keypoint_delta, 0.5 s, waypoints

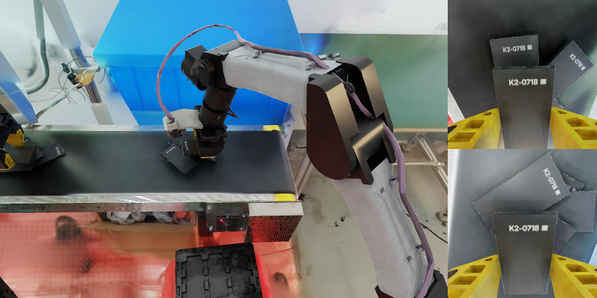R -40 521 427, -26 96 -5, -27 -3 96, 43. L -474 522 394, 6 99 14, 1 -14 99, 44. Camera 577, 2 78 62, 100 -3 0

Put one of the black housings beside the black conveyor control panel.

R562490496534505518523505490 L575490525486509470487496490
